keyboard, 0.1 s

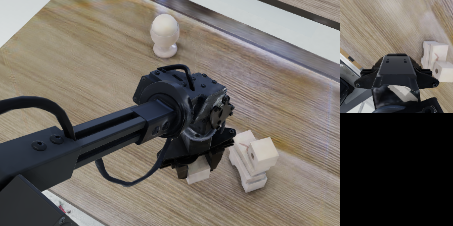R 33 523 251, 0 100 -1, 94 0 34, 29. Camera 602, 0 85 53, 100 0 0

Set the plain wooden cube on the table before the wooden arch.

> d2 f13 w2 i1 x12
